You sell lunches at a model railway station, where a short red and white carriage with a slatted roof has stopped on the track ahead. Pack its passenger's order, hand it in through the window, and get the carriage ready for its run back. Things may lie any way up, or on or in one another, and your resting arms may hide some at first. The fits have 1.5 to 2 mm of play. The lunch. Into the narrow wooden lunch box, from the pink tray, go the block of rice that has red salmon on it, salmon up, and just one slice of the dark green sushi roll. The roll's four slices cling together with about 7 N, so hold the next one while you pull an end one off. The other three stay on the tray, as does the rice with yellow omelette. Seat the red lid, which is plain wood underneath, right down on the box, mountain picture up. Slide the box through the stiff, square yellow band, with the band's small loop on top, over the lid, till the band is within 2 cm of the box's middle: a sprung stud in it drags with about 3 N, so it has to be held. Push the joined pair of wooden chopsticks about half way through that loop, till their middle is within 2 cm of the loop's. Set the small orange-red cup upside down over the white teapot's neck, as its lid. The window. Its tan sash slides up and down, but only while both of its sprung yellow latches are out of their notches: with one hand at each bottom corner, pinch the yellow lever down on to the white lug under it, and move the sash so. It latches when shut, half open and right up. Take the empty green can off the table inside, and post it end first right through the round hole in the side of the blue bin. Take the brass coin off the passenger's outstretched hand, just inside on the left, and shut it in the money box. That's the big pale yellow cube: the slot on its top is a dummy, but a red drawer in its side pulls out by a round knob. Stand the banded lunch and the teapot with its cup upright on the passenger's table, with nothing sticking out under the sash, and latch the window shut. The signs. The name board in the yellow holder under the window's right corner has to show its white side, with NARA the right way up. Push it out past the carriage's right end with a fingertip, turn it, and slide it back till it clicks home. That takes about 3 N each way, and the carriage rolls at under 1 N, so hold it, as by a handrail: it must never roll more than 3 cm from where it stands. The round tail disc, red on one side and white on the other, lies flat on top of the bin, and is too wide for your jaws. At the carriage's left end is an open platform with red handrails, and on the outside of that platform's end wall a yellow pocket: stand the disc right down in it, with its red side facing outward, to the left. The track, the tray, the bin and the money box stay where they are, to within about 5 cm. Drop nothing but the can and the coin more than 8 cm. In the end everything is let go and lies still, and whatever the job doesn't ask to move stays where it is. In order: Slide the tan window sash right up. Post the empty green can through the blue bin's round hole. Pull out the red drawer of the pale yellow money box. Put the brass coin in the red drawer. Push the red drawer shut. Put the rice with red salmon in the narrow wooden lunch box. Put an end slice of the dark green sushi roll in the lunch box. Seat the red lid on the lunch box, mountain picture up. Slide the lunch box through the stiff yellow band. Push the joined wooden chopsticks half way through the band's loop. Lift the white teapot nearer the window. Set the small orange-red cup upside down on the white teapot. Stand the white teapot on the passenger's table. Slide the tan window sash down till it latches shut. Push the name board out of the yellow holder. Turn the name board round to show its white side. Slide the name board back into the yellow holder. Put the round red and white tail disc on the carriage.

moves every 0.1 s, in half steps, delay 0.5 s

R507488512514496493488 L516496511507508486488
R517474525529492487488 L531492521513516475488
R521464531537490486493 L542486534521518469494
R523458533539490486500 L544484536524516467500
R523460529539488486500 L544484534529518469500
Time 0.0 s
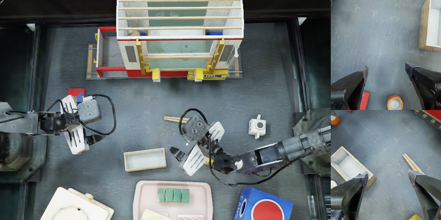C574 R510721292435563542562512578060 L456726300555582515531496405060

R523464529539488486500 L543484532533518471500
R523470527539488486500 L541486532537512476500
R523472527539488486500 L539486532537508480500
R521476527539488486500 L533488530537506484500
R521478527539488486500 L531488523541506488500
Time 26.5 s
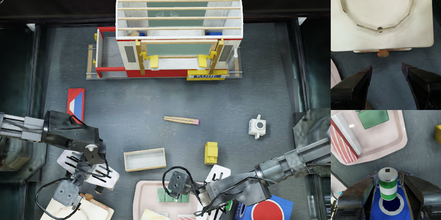C574 R537729250510599496535501594029 L452723258478587456409498541048

hold
R518500499 L504508500
R538498494500498502490 L508516500502500502500
R552498492 L500528494
R555496486 L493538488
R539496488 L485546483
R524498493 L479550481
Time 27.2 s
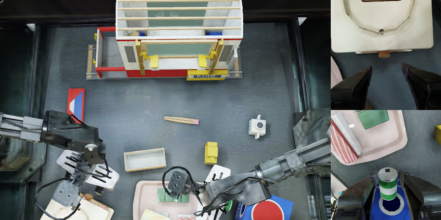C574 R537729250509599496535501594029 L452723258478587455409498541048

R516498497 L481542487500500506500
R514498497 L480538489500502506500
R514498499 L482534491
R512498499 L482532493
R510498496 L484528495
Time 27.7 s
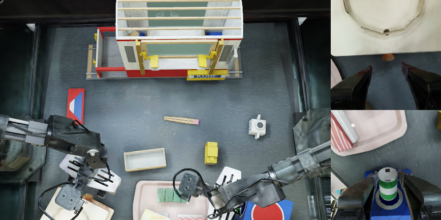C574 R544729249508600496535501594029 L453728255480587456409499541048

R506500498 L484524497
R500500500 L488514499502500504500
R494502504 L494506500502500502500
R492504506502502498490 L498502502502500500500
R492502506
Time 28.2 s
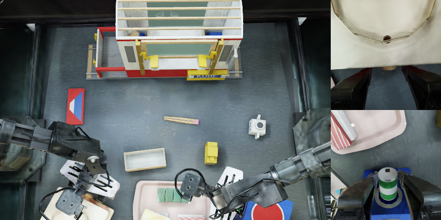C574 R545729249508600496535501594029 L451733253479587455409499541048

R492504506 L498502504
R492504504 L498502504
R490504500 L496502502
R490502502 L496502502
R492504502
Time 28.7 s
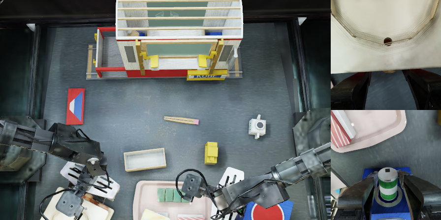C574 R545729249509600496534501594029 L451734252479587456409499542048

R492502502 L498502502
R494502502 L496502502
L496502502
hold
hold
hold
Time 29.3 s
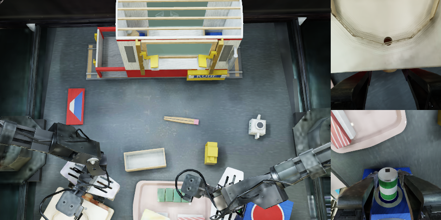C574 R545729249509600496534500594029 L451734252479587456409499542048

hold
R502500500
R506498500
R512498499
R514498497
R522498495
R528498493
R531496489
R533496487
R531496489
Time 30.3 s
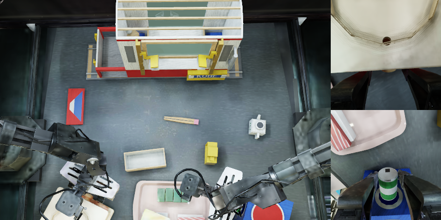C574 R544729249509600496535500594029 L451734253479587456409499542048

R524498491
R524500493
R526500493
R528498491
R526498491
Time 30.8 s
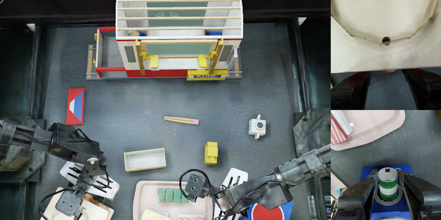C574 R548729248509600497536500593029 L451734253479587456409499542048

R520498493
R516498495
R514498497
R514498497
R514498497
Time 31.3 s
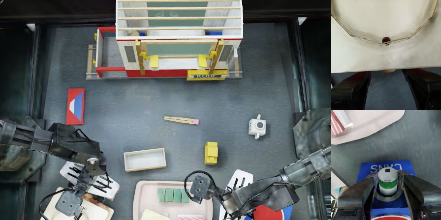C574 R551729247509600497536500593029 L451734253479587456409499542048

R510500496
R506500498
hold
hold
hold
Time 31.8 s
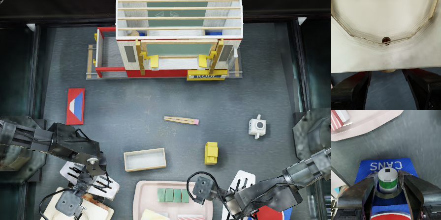C574 R552729247509600497536500593029 L451734253479587456409499542048

hold
R500500500500500500514
R500502500500500500513
R500500500500500500511
hold
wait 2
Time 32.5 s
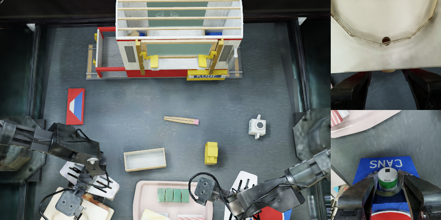C574 R553729247509600496535500594029 L451734253479587456409499542048

hold
hold
hold
hold
hold
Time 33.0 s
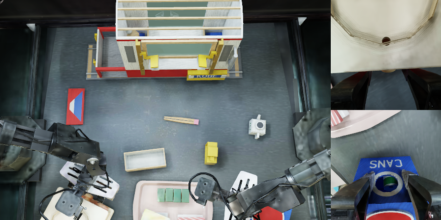C574 R553729247509600496535500594041 L451734253479587456409499542048

hold
hold
hold
hold
hold
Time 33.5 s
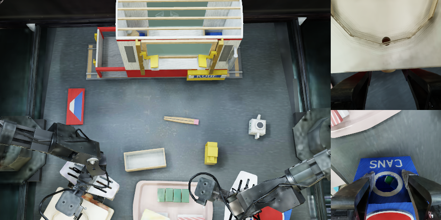C574 R553729247509600496535500594041 L451734253479587456409499542048

L500500500500500500492
L500500500500500500492
L500502500500500500484
L500500500500500500484
L500500500500498500484
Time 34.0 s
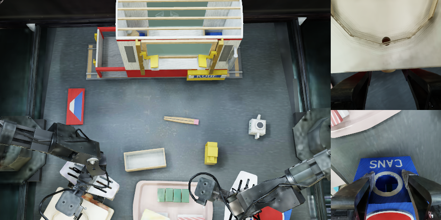C574 R553729247509600496535500594041 L451734253479587456409499542048

L500500498500500500484
L500500498500500500486
L500500500500500500487
L500500498500500500492
L500500500500500500492
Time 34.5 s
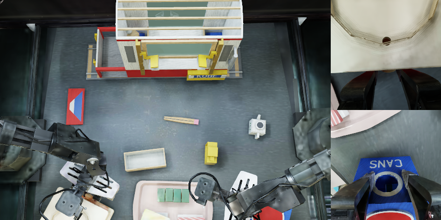C574 R553729247509600496535500594041 L451734253479587456409499541026

R475498515496502504500 L509500518500500500492
R449492528492504508500 L520498537
R445490532492506508500 L518500539
R448482540485512517500 L526500549
R458478542479514525500 L528500555
